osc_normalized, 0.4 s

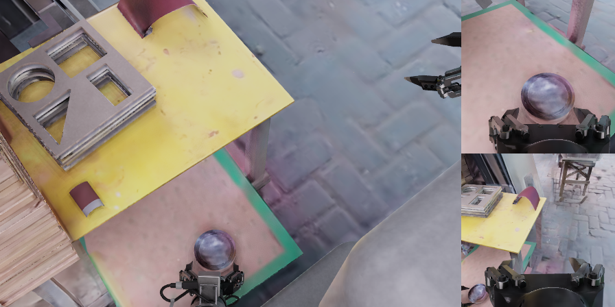R 293 -320 543, 77 23 -60, 28 -96 -2, 88. L 355 59 35, 52 -43 -74, -63 -78 0, 88. Camera 40 253 1335, 35 -27 -90, -61 -79 0

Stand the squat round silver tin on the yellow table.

[0.000, 0.000, 0.000, 0.000, 0.000, 0.000, -1.00, 0.084, -0.070, -0.024, -0.002, 0.000, 0.009, -0.08]
